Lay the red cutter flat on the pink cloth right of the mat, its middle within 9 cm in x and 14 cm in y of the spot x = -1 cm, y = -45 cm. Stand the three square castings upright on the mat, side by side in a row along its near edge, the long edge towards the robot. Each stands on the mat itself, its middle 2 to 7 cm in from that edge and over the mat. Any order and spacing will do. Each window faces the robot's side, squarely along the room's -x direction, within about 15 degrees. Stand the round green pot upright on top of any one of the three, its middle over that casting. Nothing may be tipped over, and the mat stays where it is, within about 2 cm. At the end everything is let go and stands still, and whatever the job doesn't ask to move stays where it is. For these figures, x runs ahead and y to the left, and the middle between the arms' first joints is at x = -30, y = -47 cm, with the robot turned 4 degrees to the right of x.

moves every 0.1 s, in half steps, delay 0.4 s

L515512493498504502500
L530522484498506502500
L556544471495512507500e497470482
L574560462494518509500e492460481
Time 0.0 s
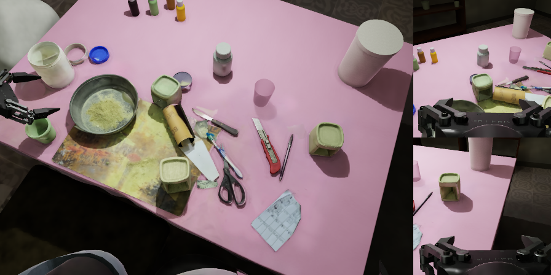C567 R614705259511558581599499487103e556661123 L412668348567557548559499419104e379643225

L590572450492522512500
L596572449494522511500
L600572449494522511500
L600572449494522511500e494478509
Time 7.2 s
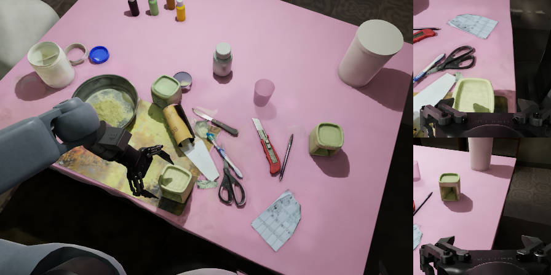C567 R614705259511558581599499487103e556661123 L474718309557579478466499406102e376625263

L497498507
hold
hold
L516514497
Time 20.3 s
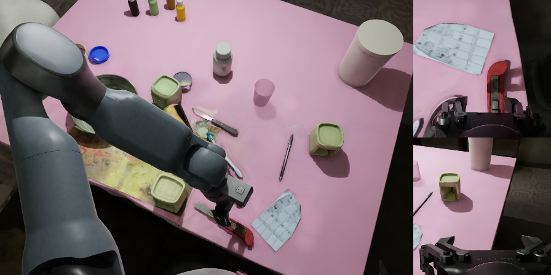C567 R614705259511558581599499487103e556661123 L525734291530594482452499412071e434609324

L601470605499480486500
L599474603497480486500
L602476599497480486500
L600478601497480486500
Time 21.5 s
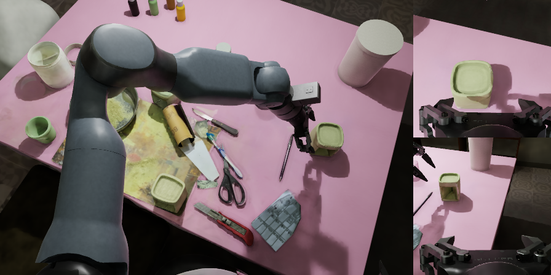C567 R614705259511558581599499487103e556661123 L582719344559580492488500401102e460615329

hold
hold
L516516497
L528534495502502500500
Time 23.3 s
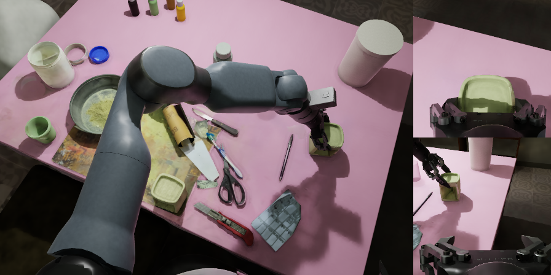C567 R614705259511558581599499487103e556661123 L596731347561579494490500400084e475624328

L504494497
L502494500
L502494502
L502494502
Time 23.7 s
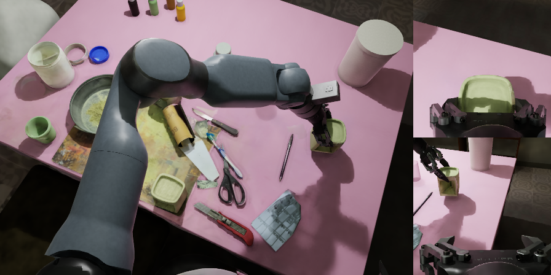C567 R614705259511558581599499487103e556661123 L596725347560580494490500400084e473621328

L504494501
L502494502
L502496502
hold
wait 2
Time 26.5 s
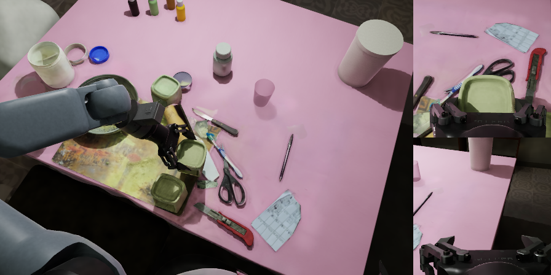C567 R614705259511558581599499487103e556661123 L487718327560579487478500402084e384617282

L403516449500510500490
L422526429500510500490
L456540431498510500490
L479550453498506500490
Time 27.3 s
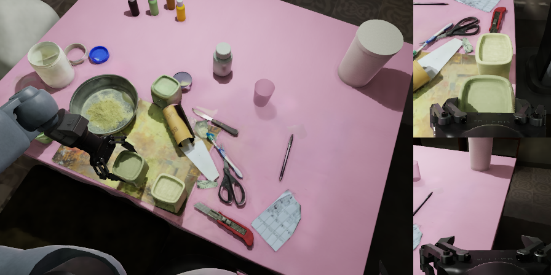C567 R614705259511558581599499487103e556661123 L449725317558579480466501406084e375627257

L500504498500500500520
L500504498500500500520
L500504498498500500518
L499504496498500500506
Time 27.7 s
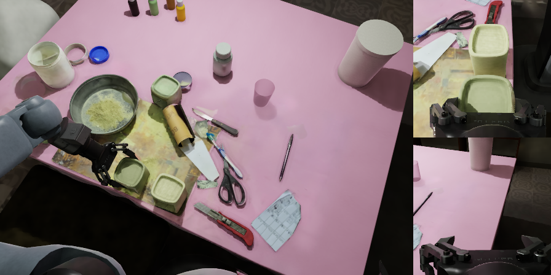C567 R614705259511558581599499487103e556661123 L449730316557579479466500406084e375625260

L497504496
L498502498
hold
hold
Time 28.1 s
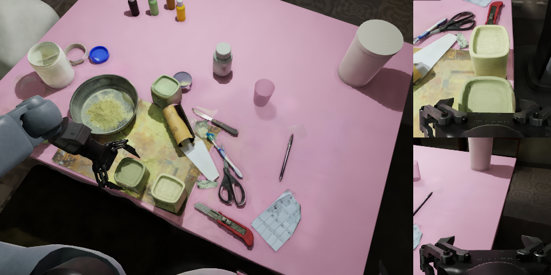C567 R614705259511558581599499487103e556661123 L449730316558579479465500406102e375625259

L486484503
L475468507
L466448523
L459436530502500502500
L478450555505502505500
L502468573504504509500
L526482597505508513500e525458609
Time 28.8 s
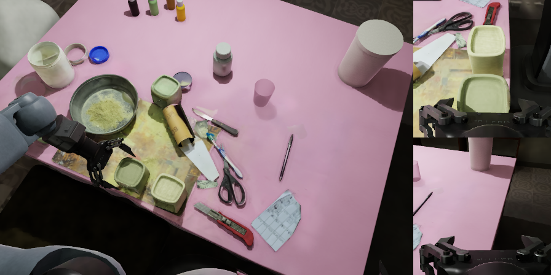C567 R614705259511558581599499487103e556661123 L445725316557579478465499406102e375626258

L538492615507508515500
L543498622507508517500
L539498621507508517500
L537500621507508517500
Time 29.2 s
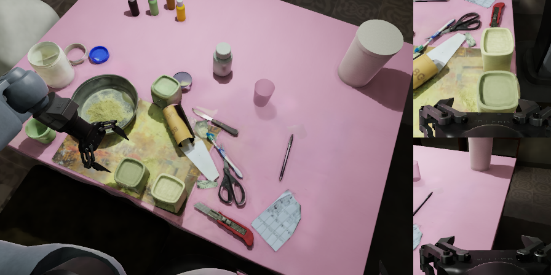C567 R614705259511558581599499487103e556661123 L444717330552583478462500407102e379623268

L537502623507508517500
L540502625510508519500
L540502627510508519500
L538498617509508515500
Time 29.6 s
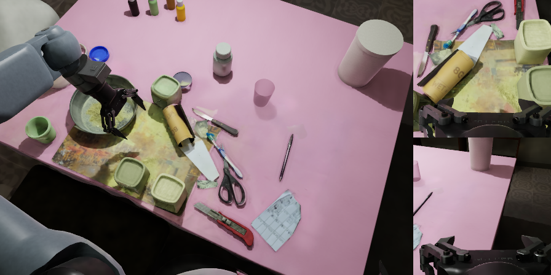C567 R614705259511558581599499487103e556661123 L453716355541589480456500410102e392614293

L530498606508506513500
L517496580506504509500
L511496559505502507500
L502498532
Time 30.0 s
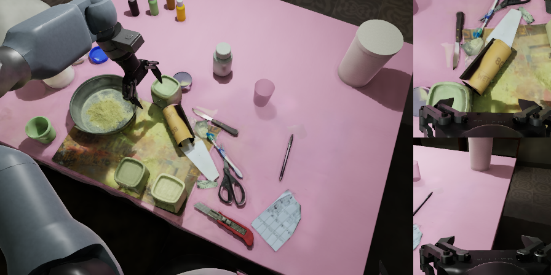C567 R614705259511558581599499487103e556661123 L463717378528594483449499414102e411611313

L500498510
hold
hold
hold
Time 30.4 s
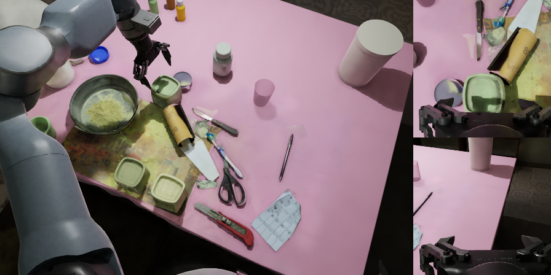C567 R614705259511558581599499487103e556661123 L466716391523596486448500415102e424612321

L506520497500502500500
L509542494500504500500
L514562489
L516570489498504500500
L512556490
L509540494
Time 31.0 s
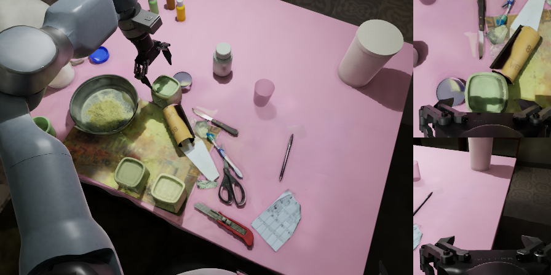C567 R614705259511558581599499487103e556661123 L466720390523596486447500415102e425614322

L506518501502498500460
L504506501502500500460
L504500499500500500460
L502498500500500500460
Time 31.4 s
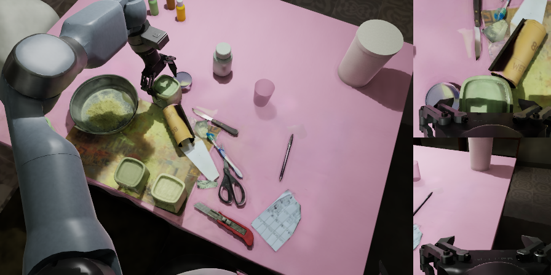C567 R614705259511558581599499487103e556661123 L468731388522596484445499417102e428618323

L502498502500500500460
L502498502500500500460
L502472500
L502444500
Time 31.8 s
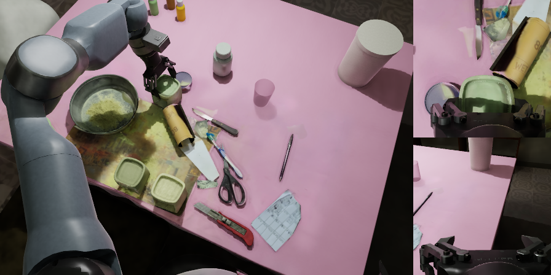C567 R614705259511558581599499487103e556661123 L469732388522596485445500416082e428619323

L505454505
L505482503
L502498498
hold
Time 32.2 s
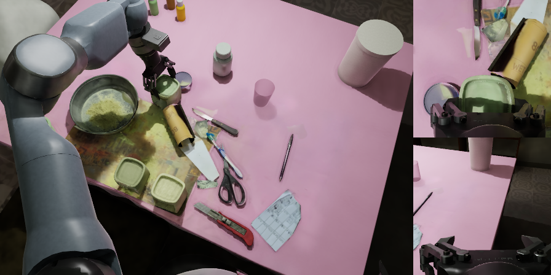C567 R614705259511558581599499487103e556661123 L468728388522596484445499416082e428618323

hold
hold
hold
hold
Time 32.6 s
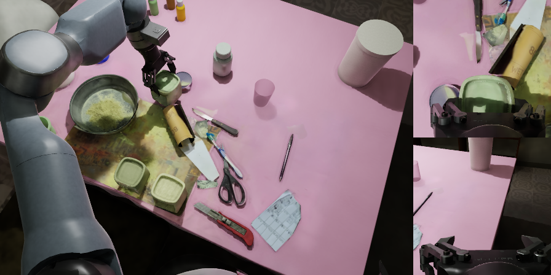C567 R614705259511558581599499487103e556661123 L469726388522596485445499416082e427616322

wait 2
L483494507
L468488512
L464464505500494500490
L472444491500490500490
L473444464502490498490
L466458439500490498490
L445480411498492500490
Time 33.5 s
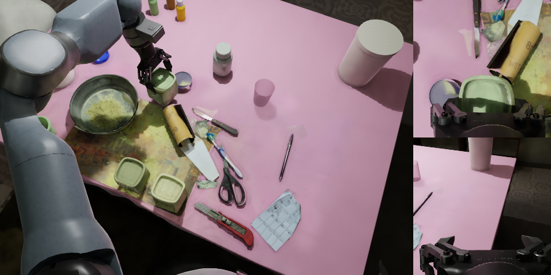C567 R614705259511558581599499487103e556661123 L464722389522596485447499416082e423614320

L434490398500494498490e394484410
L432496389500494498490e393502396
L434498386500494498490
L446498384499496496490
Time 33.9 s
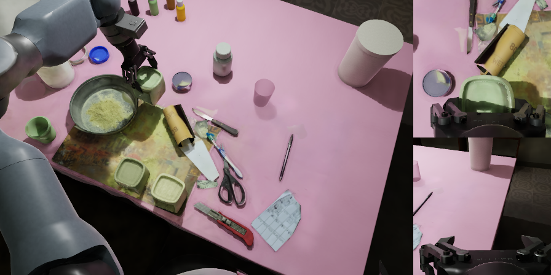C567 R614705259511558581599499487103e556661123 L454713379523597487454499411082e407609309

L448500384500494498490
L450508385500494498490
L451514389501496496490
L449536404502496498490
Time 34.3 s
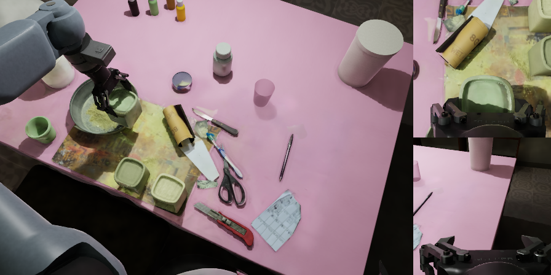C567 R614705259511558581599499487103e556661123 L437713357524597489460499408082e387614286

L450554416502496498490
L467560445e490494449
L482562471e494466489
L492546491
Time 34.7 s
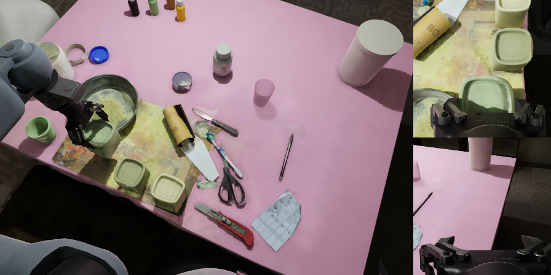C567 R614705259511558581599499487103e556661123 L424718335525596490465499406082e376629261

L495538493
L500520500
L500506498
L500502498498500500522
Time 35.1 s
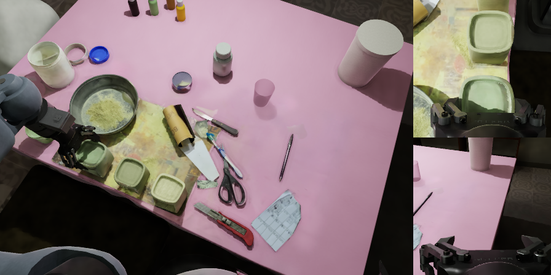C567 R614705259511558581599499487103e556661123 L419729327526596491466500406082e375631252

L502502498498500500522
L500502498500500500519e499484506
L500504498500500500507e499486504
L500504498
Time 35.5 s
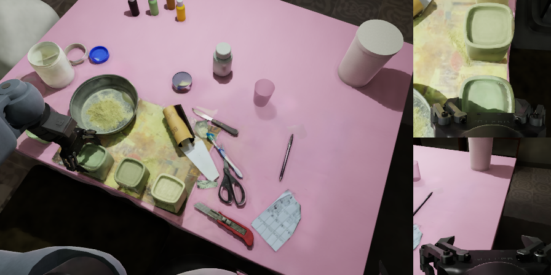C567 R614705259511558581599499487103e556661123 L419731327526596491466500406083e375630253

L502502498
hold
hold
hold
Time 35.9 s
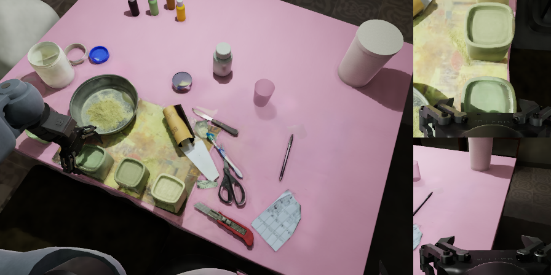C567 R614705259511558581599499487103e556661123 L419731327526596491466500406102e375628254

hold
hold
L494478503
L489456504
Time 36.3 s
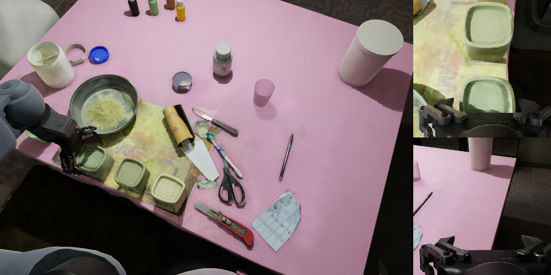C567 R614705259511558581599499487103e556661123 L419732327525596490466500406102e375628254

L478432510500496500500
L470420514500494498500e497490484
L448446526500480492500e496482491
L426480528496468491500
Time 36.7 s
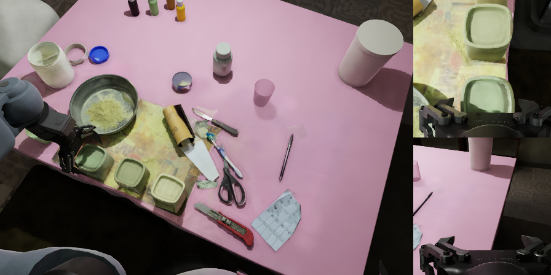C567 R614705259511558581599499487103e556661123 L418727328525596490466499406102e375628253

L405504534496458489500
L398510542497452484500
L392514543499450484500e501482514
L390514543501450484500e500478522
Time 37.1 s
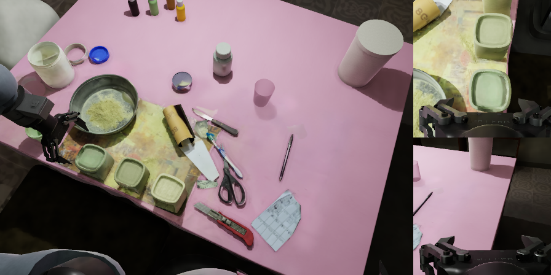C567 R614705259511558581599499487103e556661123 L409716332531595493477500403102e374627251

L387516540501450486500
L385520536501450486500
L395518536503454485500
L401514535504456487500
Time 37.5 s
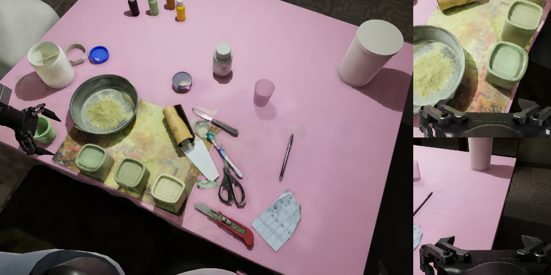C567 R614705259511558581599499487103e556661123 L392717341545589505510501400102e374626253

L421510523503468493500
L440506515502478498500
L471500509502488498500
L486500501
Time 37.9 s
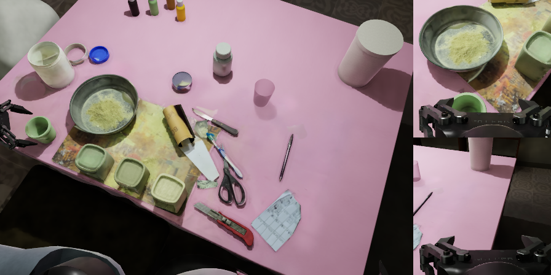C567 R614705259511558581599499487103e556661123 L373720349551583523541500409102e375625259

L496502499e501490504
Le501490504
L497502496
hold
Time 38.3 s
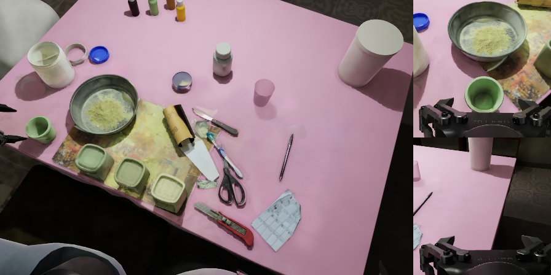C567 R614705259511558581599499487103e556661123 L366721352550582528550500413102e376625262

hold
hold
hold
hold
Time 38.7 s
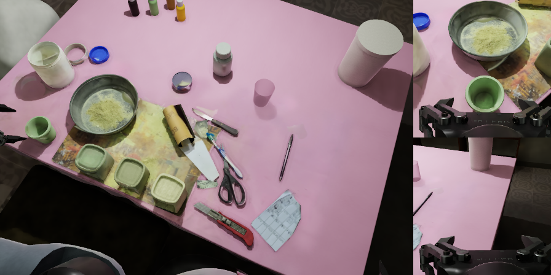C567 R614705259511558581599499487103e556661123 L366721352550582529550500414102e376624263

hold
hold
L510518508
L519538515
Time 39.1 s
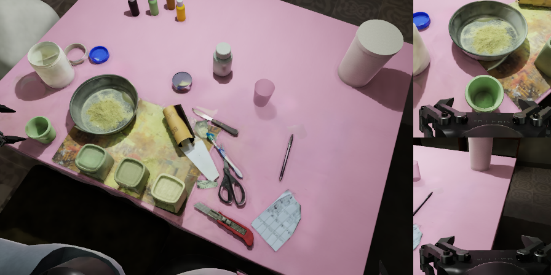C567 R614705259511558581599499487103e556661123 L366721351550582529550500414102e376624263

L527554515
L529560515
L522550510
L513536504497502505500
L499522494495502505460
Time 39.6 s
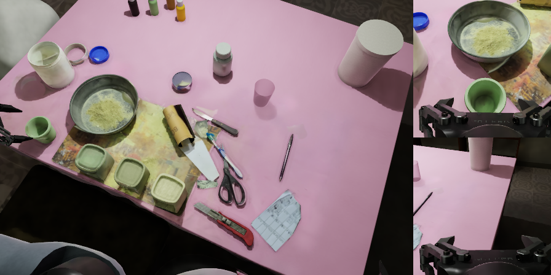C567 R614705259511558581599499487103e556661123 L370727354550581530551500414102e378622269

L499508492498502500460e507496517
L495504495498502502460
L495502497498500502460
L496500499500500500460
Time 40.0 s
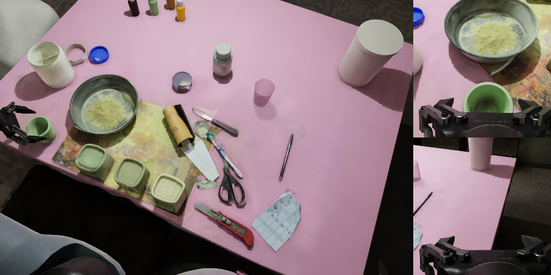C567 R614705259511558581599499487103e556661123 L374734357550582529551500414093e382618279

L498500498500498500460
L495474497
L500444500e460542394
L509448515507498495490
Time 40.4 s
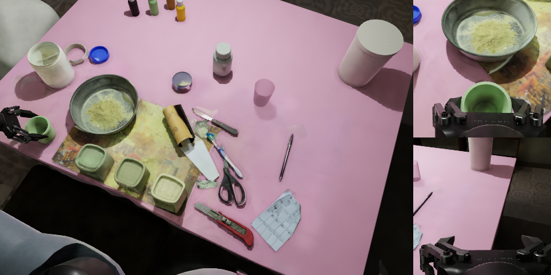C567 R614705259511558581599499487103e556661123 L374734357550582529550500414079e381619278

L515468526507500495490
L507496507
hold
L501496504
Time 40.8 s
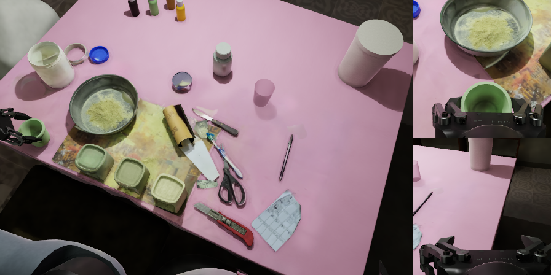C567 R614705259511558581599499487103e556661123 L372728356549583528551500414079e378623269

L501496504
hold
hold
hold
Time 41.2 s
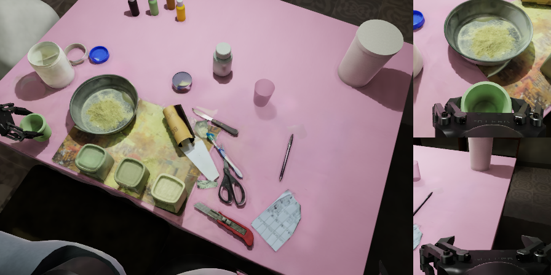C567 R614705259511558581599499487103e556661123 L373728356549582528550499414079e377623267

hold
L517490493
L535482483
L570458471
L593440464
L608424459504504497490
L616420456504506499490
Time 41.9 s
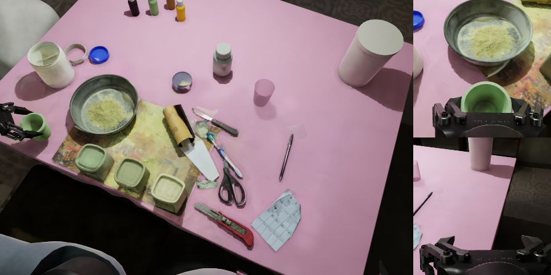C567 R614705259511558581599499487103e556661123 L375726354548583528551499414079e376624260

L618428447
L619436443
L613452440
L605466442
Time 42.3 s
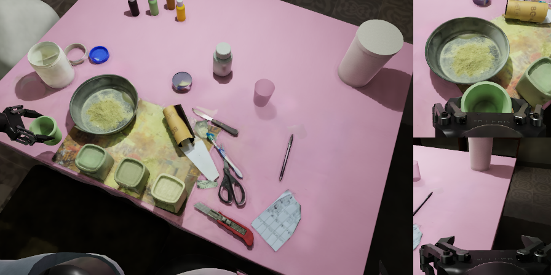C567 R614705259511558581599499487103e556661123 L393713345549583528551499414079e374627240

L579498455
L555524467
L527540483
L511544492
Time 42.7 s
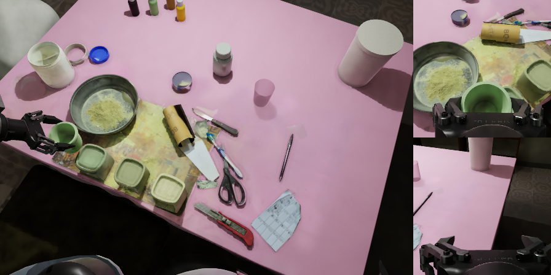C567 R614705259511558581599499487103e556661123 L414704334549582528550500414079e375627225

L502538500
L498534500
L498518500
L498506500
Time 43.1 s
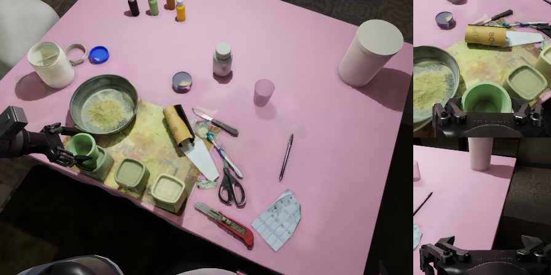C567 R614705259511558581599499487103e556661123 L421709330550582528549500413079e376627221

L496504501
L496504501
L496504501
L496504501
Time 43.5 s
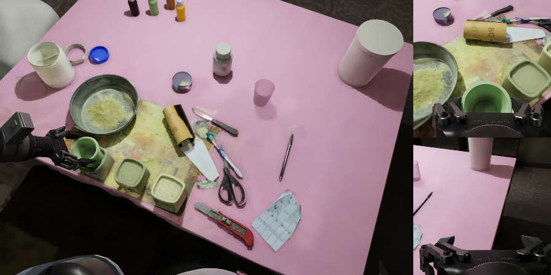C567 R614705259511558581599499487103e556661123 L422714330550582528549500413079e376628222

L496504501
L496504501
L496504501500498500525
L496504501500498500525
L498502498500500500522
L500498498500500500508
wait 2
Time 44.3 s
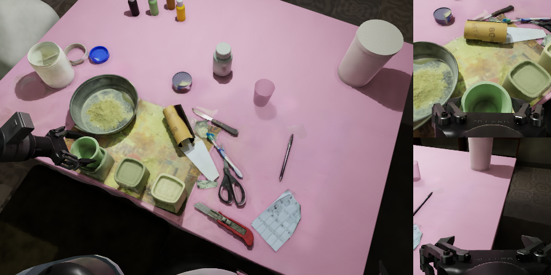C567 R614705259511558581599499487103e556661123 L421714330550582528550500413095e376628222

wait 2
L491482494
L479464488
L462438481
L452422474
L457434480
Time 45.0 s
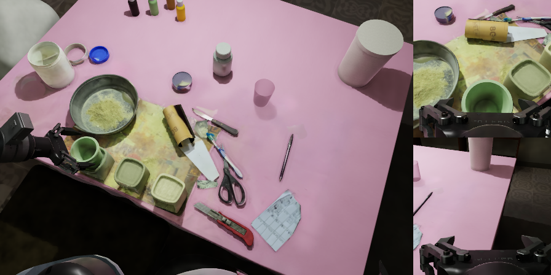C567 R614705259511558581599499487103e556661123 L421713329550582528550500413102e377628220

L469454486
L484478493
L492492500
hold
